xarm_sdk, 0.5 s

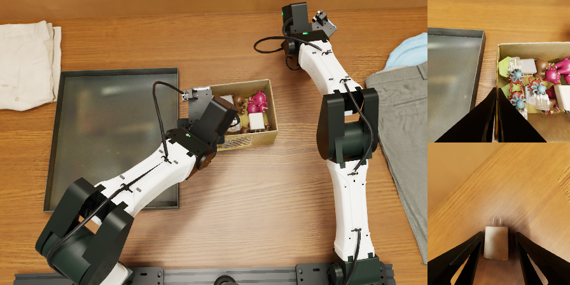R 611 -242 18, 49 -36 -79, -72 -68 -14, 54. L 370 60 90, 65 5 -76, 6 -100 -1, 5. Camera 17 29 898, 34 0 -94, -2 -100 -1
right.set_servo_cartesian([611.4, -241.8, 17.8, -169.9, -36.7, -52.9])
right.set_gripper_position(493)
left.set_servo_cartesian([369.5, 60.3, 90.1, -179.2, -40.8, 3.0])
left.set_gripper_position(43)

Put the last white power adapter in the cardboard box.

right.set_servo_cartesian([603.9, -237.2, -0.2, -171.8, -35.8, -51.2])
right.set_gripper_position(0)
left.set_servo_cartesian([369.3, 60.1, 90.0, -179.3, -40.7, 3.1])
left.set_gripper_position(0)
